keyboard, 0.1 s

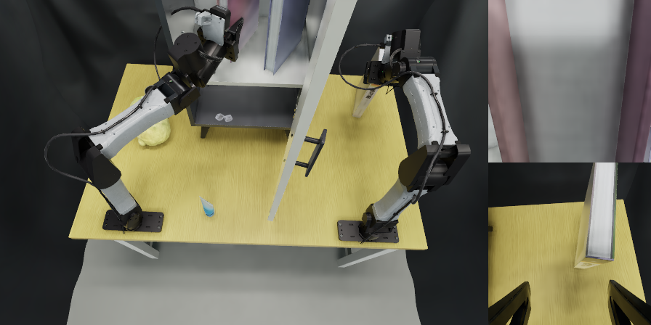R 436 718 663, 8 77 63, 99 -1 -12, 65. L -22 501 641, 48 -17 86, 87 1 -49, 31. Camera 997, 1 90 43, 100 -1 0

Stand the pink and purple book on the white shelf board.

R> d8 f6 w13 i1 e2 L> d7 f4 w13 x31
